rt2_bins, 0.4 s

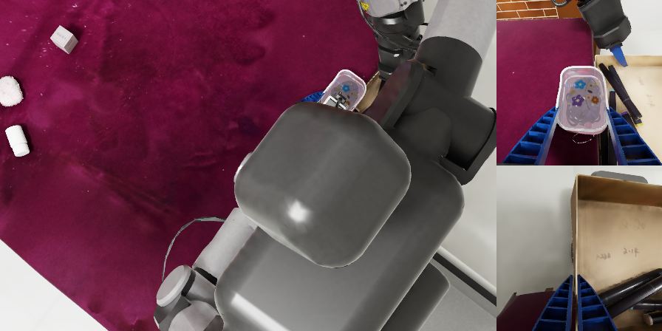R 29 -426 -33, -52 20 -83, 6 98 19, 6. L 127 -286 26, -1 -82 -57, -100 2 -1, 62. Camera 63 100 1492, 9 -12 -99, -81 -59 0

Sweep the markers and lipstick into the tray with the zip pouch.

0 128 128 128 128 128 128 255 133 131 139 128 128 128 127
